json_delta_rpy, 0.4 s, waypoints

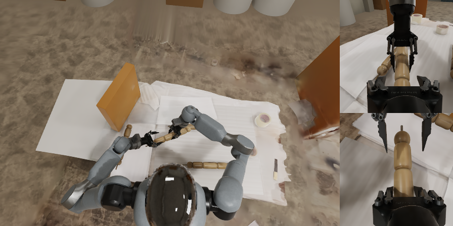R 416 28 115, -20 39 -90, 88 47 0, 48. L 383 95 170, 42 -72 -56, -87 -49 -2, 75. Camera -16 3 1360, 45 3 -89, 7 -100 0

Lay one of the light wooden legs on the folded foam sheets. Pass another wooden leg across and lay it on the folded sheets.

{"right": {"position": {"x": 0.5, "y": -0.3, "z": 0.1}, "rotation": {"roll": 0.2, "pitch": 0.1, "yaw": 0.0}, "grip": 0.04}, "left": {"position": {"x": 14.2, "y": -29.0, "z": -52.0}, "rotation": {"roll": 0.0, "pitch": 0.6, "yaw": -1.5}}}
